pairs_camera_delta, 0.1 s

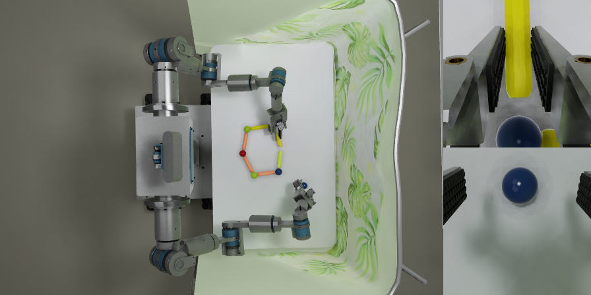R 395 190 1932, 25 -21 94, 61 80 1, 74. L 267 -51 1958, 13 53 84, -92 38 -9, 18. Camera 1991, 2 0 -100

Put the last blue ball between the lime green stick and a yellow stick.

R: position x=+2 y=+1 z=-3 rotation rx=+0.0 ry=+0.1 rz=-0.1 grip=+1 | L: position x=-1 y=-1 z=+4 rotation rx=+0.0 ry=+0.0 rz=-0.1 grip=-6
